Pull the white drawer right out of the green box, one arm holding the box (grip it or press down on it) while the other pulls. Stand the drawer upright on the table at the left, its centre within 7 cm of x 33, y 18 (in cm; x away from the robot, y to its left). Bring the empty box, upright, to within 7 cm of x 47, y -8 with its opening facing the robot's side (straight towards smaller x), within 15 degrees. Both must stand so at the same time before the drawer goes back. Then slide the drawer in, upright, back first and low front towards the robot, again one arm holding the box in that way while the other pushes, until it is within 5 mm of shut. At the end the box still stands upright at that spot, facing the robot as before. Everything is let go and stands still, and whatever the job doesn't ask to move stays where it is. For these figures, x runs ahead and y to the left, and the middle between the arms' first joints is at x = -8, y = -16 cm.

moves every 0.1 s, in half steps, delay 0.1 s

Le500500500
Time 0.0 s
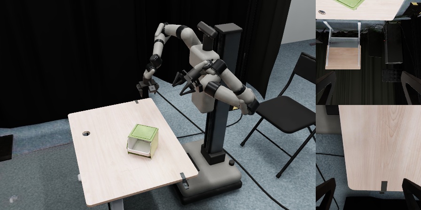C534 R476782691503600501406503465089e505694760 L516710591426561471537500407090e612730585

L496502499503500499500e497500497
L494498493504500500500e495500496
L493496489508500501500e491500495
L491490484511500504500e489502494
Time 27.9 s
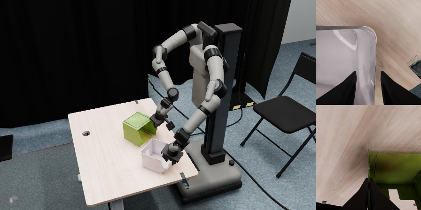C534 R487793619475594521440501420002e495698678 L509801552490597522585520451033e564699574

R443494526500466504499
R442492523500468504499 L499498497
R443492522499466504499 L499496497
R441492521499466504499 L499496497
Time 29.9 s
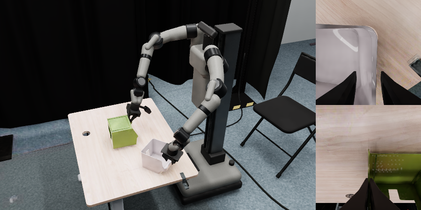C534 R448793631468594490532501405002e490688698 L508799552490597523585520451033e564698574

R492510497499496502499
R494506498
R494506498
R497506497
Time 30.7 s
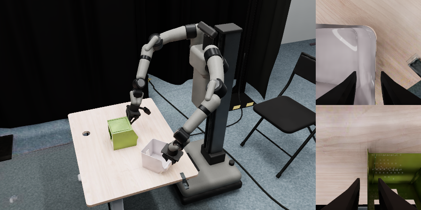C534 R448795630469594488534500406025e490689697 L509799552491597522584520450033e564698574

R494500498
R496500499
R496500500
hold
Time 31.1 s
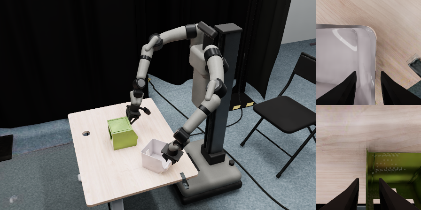C534 R448795629468594488535500406026e490689697 L509799552491597522584520450033e564698574

hold
hold
hold
R501482503 L500500500500500500466
R506462502 L500500500500500500466
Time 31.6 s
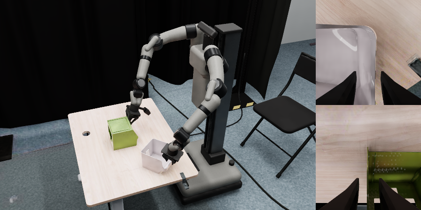C534 R448795630467594488534500406026e490688697 L509799552491597522584520450026e564698574

R509438503499504497500 L500500500500500500481
R503422510501508496500 L500500500499500502490
R500434506501506498500 L498500499499500502490
R507438505502514490500 L497498501500500500490
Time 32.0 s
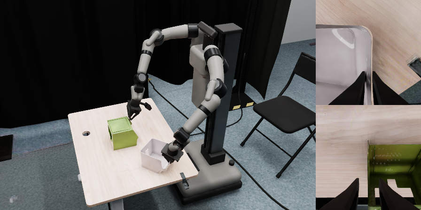C534 R449785630467594490532500405026e491682700 L509799552491597522584520450010e564698574

R514436507504526482500 L499496502
R509450503505530481500 L503484503500494500490
R500470496503532480500 L506472507499490502490
R498492495502532477500 L513472528497480501490
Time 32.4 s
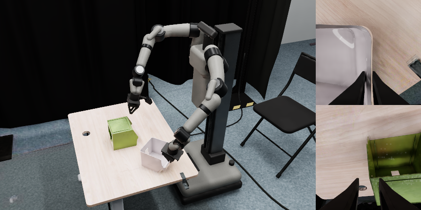C534 R450774631476597497513500401026e493677701 L509797553490597523585520452010e566696574

R499504491500532477500 L517478547497468501490
R506504485498526478500 L512486564500468500490
R504502484498524482500 L505490562500472500490
R499500487497522484500 L500492564499476502490
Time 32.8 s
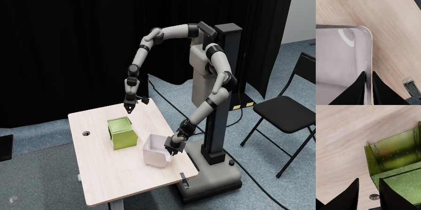C534 R449774630490599501492500400026e491681700 L512795563486597520593520469010e575688575

R499500487497522486500 L498494568499476502490
R498500489497520486500 L500496570500476500490
R498500489497520486500e491520501 L498496570500478500490
R499500491497514490500 L497496548500486500490
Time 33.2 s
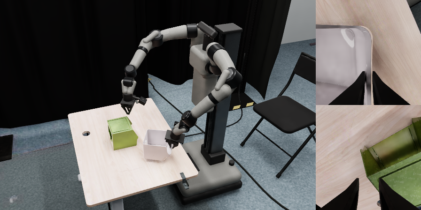C534 R448774628499600501478501403026e490684698 L511795578483597518597520484010e580684576

R500502494497514490500 L497496548500486500490
R496500494495520490500 L496498558498478499490
R495500492493522489500 L496498575501478498490
R499498491495514492500 L499498555503486499490
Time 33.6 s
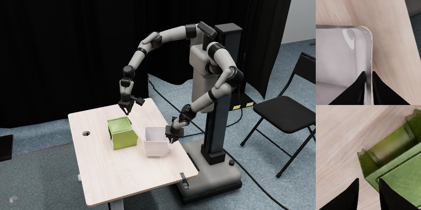C534 R448774626505600498467500406026e489687698 L511794588481597514598519497010e582683577

R498498493497514490474 L490498550499486502490
R497498490496518488474 L484498560499480502490
R496498488494522487488 L483498579502480501490
R499500491495514492500 L487500563502488501490
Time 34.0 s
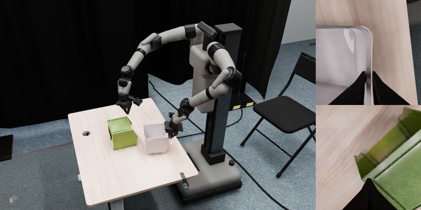C534 R447774625511599495456500410000e488688698 L509794598479597511598519510010e579684577

R499500491495514492500 L486504555502486501490
R499498487491518490500 L481502561500480500490
R496498488492522488500 L477502573500480500490
R496498492495514492500 L482498566504490501490
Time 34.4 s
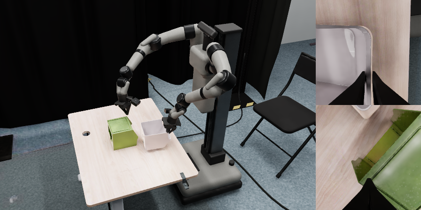C534 R447774623517598490446500416000e488690698 L506795609479597508595519523010e572689576

R492498493493516491500 L481504557502490501490
R496496488489522490500 L477506556500486500490
R493498489489524490500 L471504572502490501490
R490498488488528487500 L475506568
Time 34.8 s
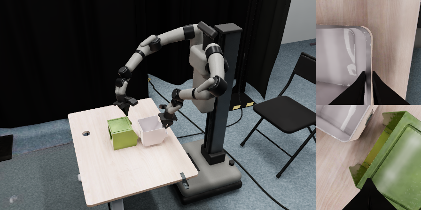C534 R446774622521596483436501423000e487692698 L500795620477597506593520532010e563696576

R488498485486534486500 L474508548
R490500492490522492500 L482504525
R489506496488522491500 L488502504
R490508488483530489500 L492502497
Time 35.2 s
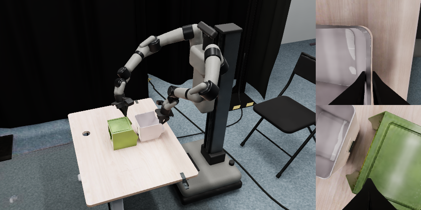C534 R445774619524593472424501435000e486694700 L496796630477597509593519531010e555703577

R490518492483534489500 L495502496
R492524497486528491500 L498500499
R494516498489518494500
R496510499494510498500
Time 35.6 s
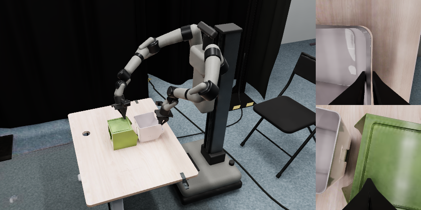C534 R443778618523588459413500451000e485697702 L495796629477597508593519532010e555703577

R497506497496506499500
R497504497e497514508
R499506497e497514508
R499510502
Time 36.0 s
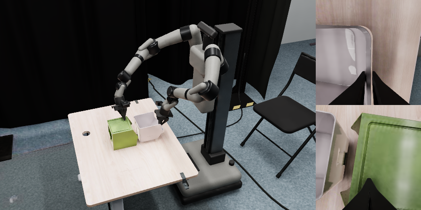C534 R443780617523587456411500454000e485700703 L495796629477597508593519532010e555703577

R497510503
R497508503
R499510502
R499512504
R499512504
R498512506
R498512506
R498512506
R498512506
R498512506
R498512506
R498512506
R498512506
R498512506 L499498502
R498512506 L496498500500498500491
R498512506 L490500498
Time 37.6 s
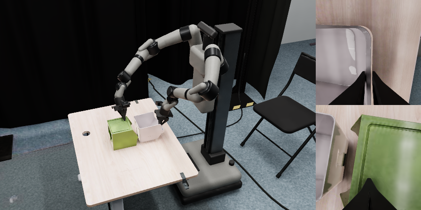C534 R443780617523587456411500454000e485700704 L495796629477597508593519532010e555703577

R498512506 L484500496
R498512506 L481500493
R498512506 L479500492
R498512506 L477500494
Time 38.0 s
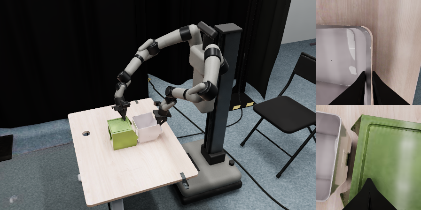C534 R443780617523587456411500454000e485700704 L493797628478597507592519534010e554703578

R498512506 L474498495
R500512506 L470494493
R500512506 L470496493
R500512506 L472496494
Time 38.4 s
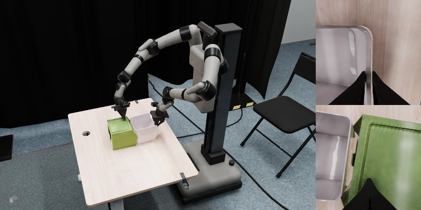C534 R443780617523587456411500454000e485700704 L489797627478597507592518534010e552703578

R500512506 L473496492
R500512506 L473496492
R500512506 L471496491
R500512506 L471498491
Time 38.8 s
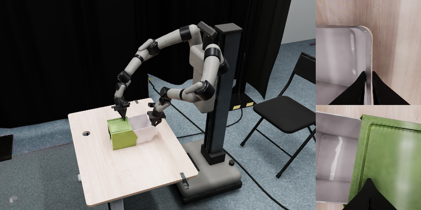C534 R443780617523587456411500454000e485700704 L484797625478597507592518534010e550703579

R500512504 L466498489
R500512506 L460498487
R500512504 L457498484
R500512506 L458498487
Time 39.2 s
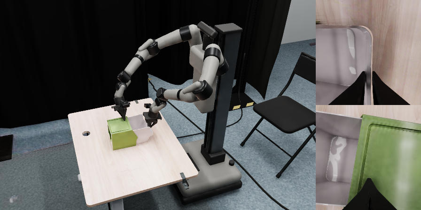C534 R443780617523587456411500454000e485700704 L478797623478597507592518534010e547704580

R500512506 L458500487
R500512506 L458500487
R500512506 L458500487
R500512506 L460500487
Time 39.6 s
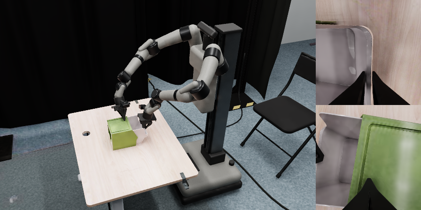C534 R443780617523587456411500454000e485700704 L470797620478597507592518534010e544705582

R500512506 L462500488
R500512506 L467498490
R500512506 L473500492
R500512506 L479500494
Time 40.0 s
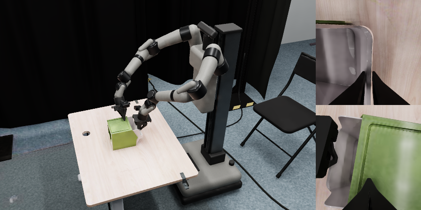C534 R443780617523587456411500454000e485700704 L463797618478597507592519534010e541705584

R500512506 L483500494
R500512506 L485498494
R500512506 L484498496
R500512506 L486500497
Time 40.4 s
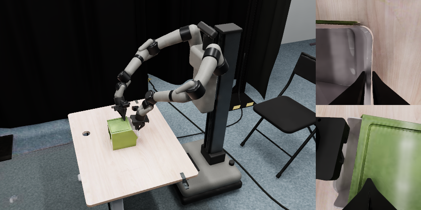C534 R443780617523587456411500454000e485700704 L460797617478597507592519534010e539706585

R500512506 L487500495
R500512506 L489500496
R500512506 L492498499
R500512506 L496498499
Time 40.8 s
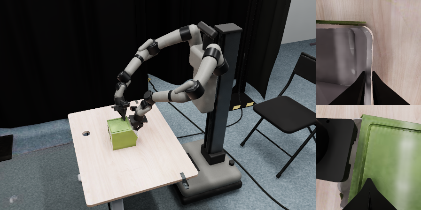C534 R443780617523587456411500454000e485700704 L458797616478597507592519534010e539706585

R500512506
R500512506
R500512506
R500512506
R500512506
R500512506
R500512506
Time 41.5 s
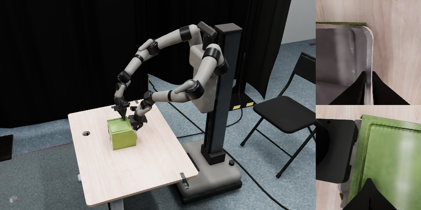C534 R443780617523587456411500454000e485700704 L457797616477597507592519533010e538706585

R500512506 L500500500500500500520
R500512506 L500500500500500500520
R500512506 L500500500500500500517
R500512506
R500512506
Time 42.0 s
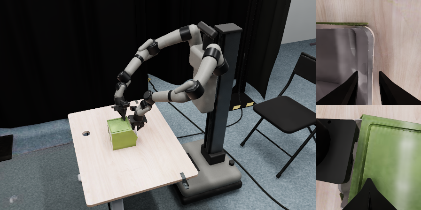C534 R443780617523587456411500454000e485700704 L457797616477597507592519533029e538706585

R500512506
R500512506
R500504506
R500494506
R499476508 L504482500
R493460514 L510464497
R483450528 L512440496
R475450540 L516430491
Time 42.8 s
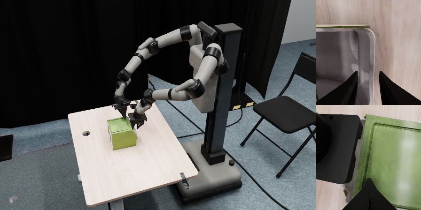C534 R443777619523587456411501454000e485698706 L457792617476597508593520532029e540703585

R475460538 L517440489
R478472537 L514448490
R485478529 L516456491
R487480525 L515460493
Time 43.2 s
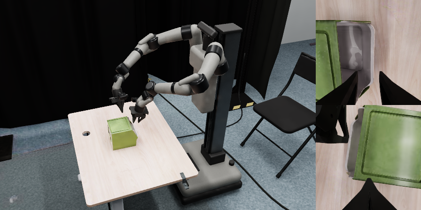C534 R439771626522587457411501455000e485694711 L460780616476597508592520532029e544695583

R488482521 L513464494
R493482514 L510474495
R494486511 L508480496
R495488507 L508482496
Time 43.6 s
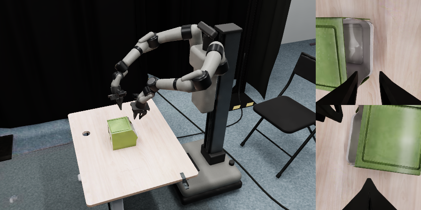C534 R437770631522587457410501456000e485693714 L461774615476597508592520532029e546690582

R495490507 L509484499
R496490505 L507488498
R496492505 L505490498
R496492505 L507490498
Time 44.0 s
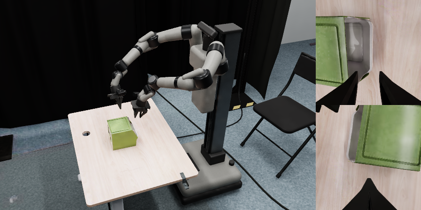C534 R436770633522587457410501455000e485693715 L462771615476597508593520532029e547689582

R496492505 L507490498
R495492507 L507490498
R497492503 L505494498
R497492501 L504498500
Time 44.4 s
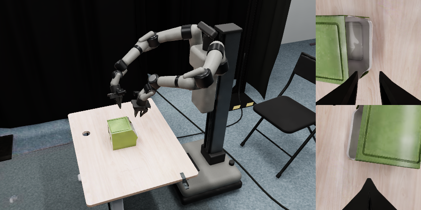C534 R436769634522587457410501455000e485693715 L463770614476597508593520532029e548687582

R499492497 L504500500
R498492499 L504500500
R499492497
R498494499 L504500500
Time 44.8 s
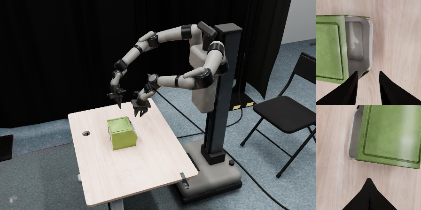C534 R436769634523587456411501455000e485693715 L463769614476597508593520532029e548687582

R498494499
hold
hold
hold
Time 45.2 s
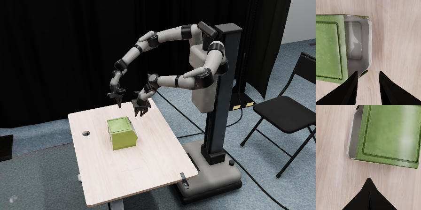C534 R435769634522587456411500455000e485692715 L463769614477597508592520533029e548687582

hold
R500500500500500500532
R500500500500500500532
R500500500500500500524
R500500500500500500505
hold
